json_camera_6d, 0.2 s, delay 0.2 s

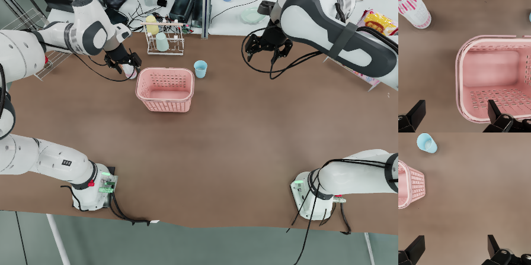R 227 -264 782, -13 38 91, 99 8 11, 88. L -324 -286 989, 14 38 91, 99 -3 -14, 87. Camera 1063, 0 -39 -92
{"right": {"position": [0.227, -0.264, 0.782], "rotation": [0.029, -0.921, 0.388, 0.991, 0.078, 0.112], "gripper": 0.088}, "left": {"position": [-0.324, -0.286, 0.989], "rotation": [0.025, -0.923, 0.383, 0.990, -0.030, -0.139], "gripper": 0.087}}

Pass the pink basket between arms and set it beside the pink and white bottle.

{"done": true}
